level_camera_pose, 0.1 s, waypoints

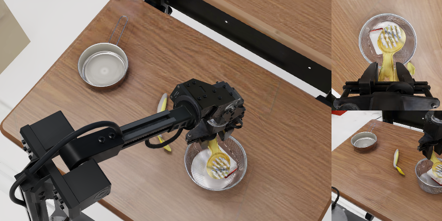R 79 762 287, -1 100 1, -91 0 -41, 26. Camera 866, 0 91 40, 100 0 0
R520690322499600501409500459026

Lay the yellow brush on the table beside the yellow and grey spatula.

R517690323499600501409499459000
